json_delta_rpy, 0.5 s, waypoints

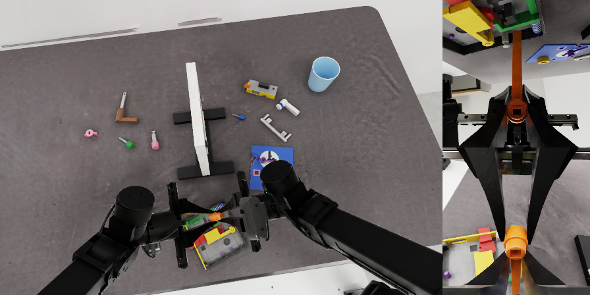R 232 -7 86, 2 87 -48, 99 5 13, 10. L 228 15 109, 9 -86 -51, 99 4 12, 20. Camera 149 -6 747, 35 -4 -94, -14 -99 -1

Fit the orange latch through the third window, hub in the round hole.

{"right": {"position": {"x": 0.2, "y": 0.0, "z": -1.9}, "rotation": {"roll": -0.5, "pitch": 0.2, "yaw": 0.0}, "grip": 0.00}, "left": {"position": {"x": 0.6, "y": -0.1, "z": 0.0}, "rotation": {"roll": 0.1, "pitch": -0.2, "yaw": 0.2}, "grip": 0.40}}
